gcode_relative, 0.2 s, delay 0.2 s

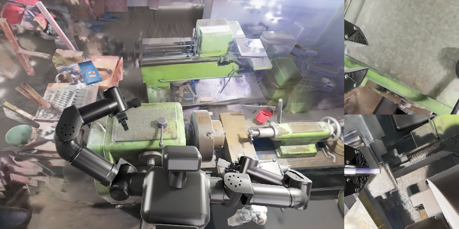R 264 -369 -182, 27 4 -96, 93 -28 24, 11. L 386 337 117, 0 0 -100, -84 -55 0, 39. Camera -200 23 1154, 56 2 -83, 7 -100 2

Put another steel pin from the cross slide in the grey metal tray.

T1 G91 G1 X-21.6 Y-6.6 Z-16.8 A-0.6 B0.6 C4.4 S0.0
T2 G91 G1 X0.0 Y0.0 Z0.0 A0.0 B0.0 C0.0 S40.2
